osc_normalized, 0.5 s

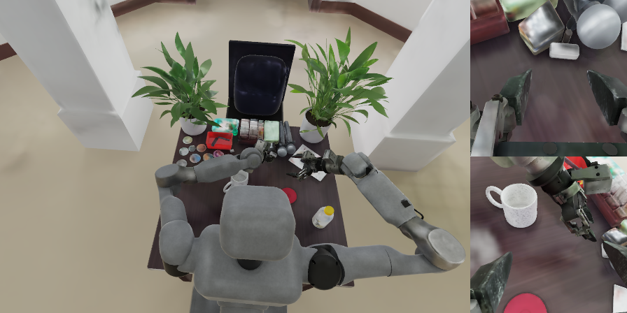R 461 -176 224, 31 70 -65, 95 -26 17, 88. L 608 -91 72, 58 -33 -74, -42 -91 7, 54. Camera -155 40 1245, 53 3 -85, 8 -100 1

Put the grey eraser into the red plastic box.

[-0.461, -0.597, 0.078, 0.075, 0.080, -0.036, -0.99, -0.010, -0.124, -0.030, 0.000, 0.008, 0.028, -0.20]
